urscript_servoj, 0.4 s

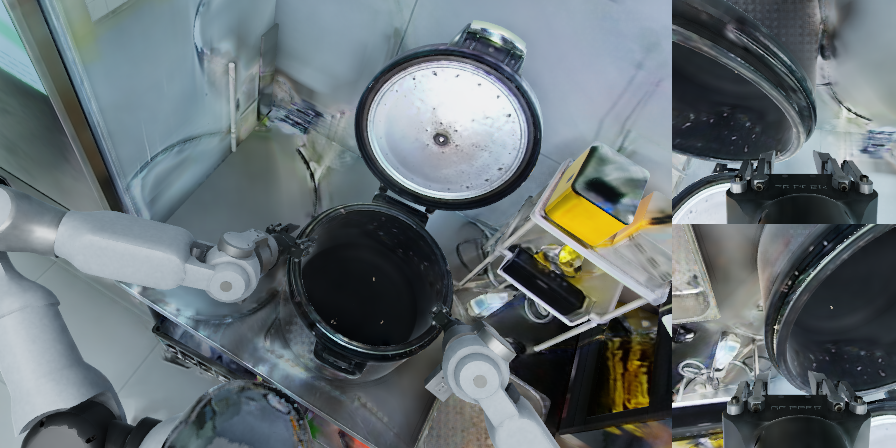R joints -90 -4 78 138 -16 17 -83, 396 -330 344, 62 -11 -78, 35 92 15, 46. L joints 133 43 -104 -130 40 -4 59, 491 7 337, 71 -35 -62, 35 93 -13, 47. Camera -1 -4 1196, 53 -5 -85, 22 -96 19
servoj([-1.5709, -0.0665, 1.3587, 2.4164, -0.2714, 0.2967, -1.4552]) # right
rq_move(140) # right
servoj([2.3245, 0.7569, -1.8085, -2.2660, 0.6900, -0.0749, 1.0259]) # left
rq_move(138) # left

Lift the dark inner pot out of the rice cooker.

servoj([-1.5953, -0.0564, 1.3347, 2.4180, -0.3180, 0.2930, -1.4327]) # right
rq_move(142) # right
servoj([2.3435, 0.7632, -1.7887, -2.2522, 0.7218, -0.0676, 1.0102]) # left
rq_move(142) # left
